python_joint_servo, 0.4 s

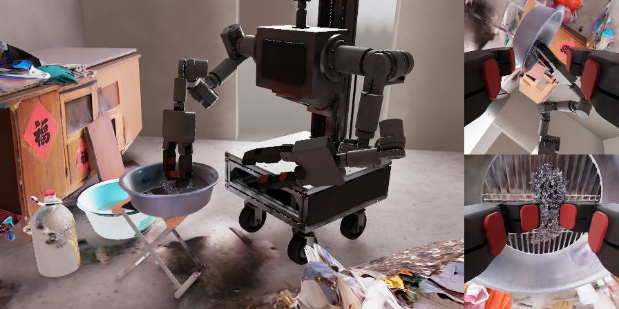R joints 155 -102 36 65 42 -100 59, 591 -122 380, 18 13 -97, 2 99 14, 3. L joints -91 -94 51 -122 -78 112 -57, 469 208 517, 41 -87 -29, 53 -3 85, 106. Torso joints 144. Base. Camera 1348 1251 1071, -56 -75 -34, -80 60 0
right.servo_j([2.701, -1.772, 0.636, 1.132, 0.724, -1.744, 1.034])
right.gripper.move(0.003)
left.servo_j([-1.587, -1.647, 0.883, -2.133, -1.368, 1.962, -0.996])
left.gripper.move(0.106)
torso.move(0.144)
base.move(0.000, 0.000, 0.000)

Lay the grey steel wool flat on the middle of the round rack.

right.servo_j([2.657, -1.729, 0.660, 1.139, 0.724, -1.655, 0.991])
right.gripper.move(0.000)
